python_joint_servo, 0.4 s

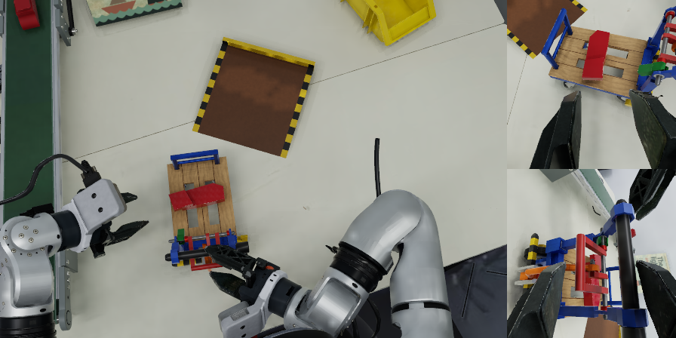R joints -83 -35 85 -55 71 66 -73, 229 42 150, 70 65 -29, 45 -9 89, 54. L joints -72 68 -44 17 -38 23 -77, 334 126 170, 17 -75 -64, -99 -16 -7, 36. Camera 78 37 947, 32 -11 -94, -33 -94 0
right.servo_j([-1.444, -0.615, 1.488, -0.952, 1.236, 1.146, -1.274])
right.gripper.move(0.054)
left.servo_j([-1.262, 1.179, -0.766, 0.293, -0.659, 0.398, -1.352])
left.gripper.move(0.036)

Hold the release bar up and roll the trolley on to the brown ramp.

right.gripper.move(0.055)
left.servo_j([-1.080, 1.375, -0.680, 0.234, -0.777, 0.326, -1.317])
left.gripper.move(0.034)
